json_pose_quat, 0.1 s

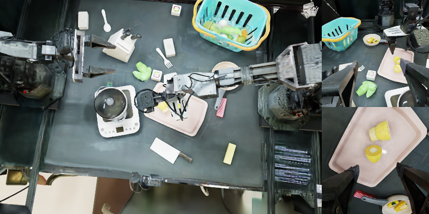R -44 -57 92, 0 1 -100, 95 30 0, 60. L 43 154 237, 9 -97 -21, -100 -9 -1, 71. Camera -247 -15 953, 21 1 -98, 9 -100 1
{"right": {"position": [-0.044, -0.057, 0.092], "rotation": [0.004, -0.592, -0.806, -0.005], "gripper": 0.060}, "left": {"position": [0.043, 0.154, 0.237], "rotation": [0.420, 0.572, -0.526, 0.469], "gripper": 0.071}}

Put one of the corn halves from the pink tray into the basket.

{"right": {"position": [-0.050, -0.058, 0.084], "rotation": [0.005, -0.567, -0.824, -0.004]}}
